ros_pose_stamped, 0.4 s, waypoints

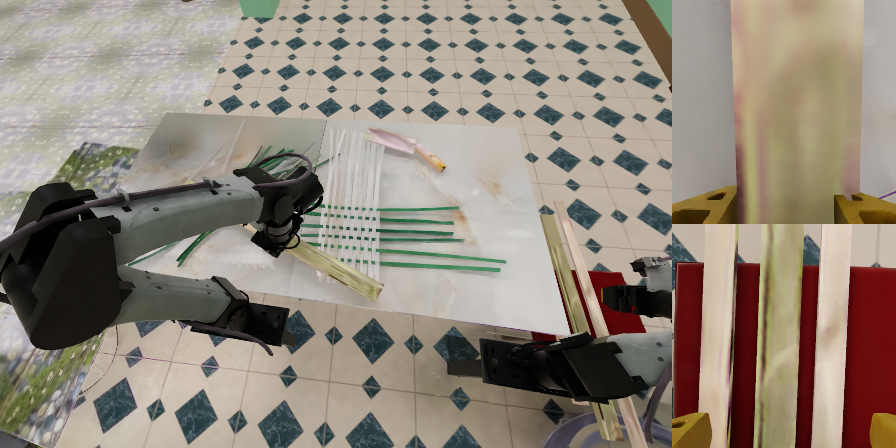R 214 -596 -103, 45 4 -89, 13 -99 2, 64. L 187 258 49, 14 29 -95, 92 -38 2, 32. Camera -55 36 619, 46 14 -88, 16 -98 -7
right_pose: {position: {x: 0.2140, y: -0.5960, z: -0.1035}, orientation: {x: -0.971, y: -0.064, z: -0.231, w: 0.007}}
right_gripper: {position: 0.0637}
left_pose: {position: {x: 0.1871, y: 0.2585, z: 0.0486}, orientation: {x: -0.819, y: -0.551, z: -0.140, w: 0.082}}
left_gripper: {position: 0.0319}

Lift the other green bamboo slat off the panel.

right_pose: {position: {x: 0.2159, y: -0.5676, z: -0.0403}, orientation: {x: -0.971, y: -0.074, z: -0.226, w: -0.017}}
right_gripper: {position: 0.0762}
left_pose: {position: {x: 0.1836, y: 0.2621, z: 0.0426}, orientation: {x: -0.817, y: -0.551, z: -0.143, w: 0.096}}
left_gripper: {position: 0.0000}
